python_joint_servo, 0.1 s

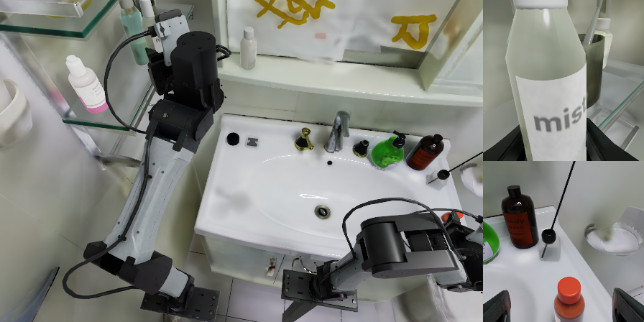R joints -81 93 42 26 -59 -21, 113 -588 168, 82 -54 -22, -55 -83 -1, 69. L joints -15 85 113 -30 -61 -1, 370 165 546, 84 54 -2, 54 -84 -3, 35. Camera -144 29 881, 57 -3 -82, -7 -100 -1
right.servo_j([-1.419, 1.618, 0.735, 0.446, -1.026, -0.365])
right.gripper.move(0.069)
left.servo_j([-0.262, 1.479, 1.967, -0.531, -1.069, -0.009])
left.gripper.move(0.035)

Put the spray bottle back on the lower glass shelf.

right.gripper.move(0.070)
left.servo_j([-0.184, 1.421, 1.931, -0.529, -1.061, -0.002])
left.gripper.move(0.024)
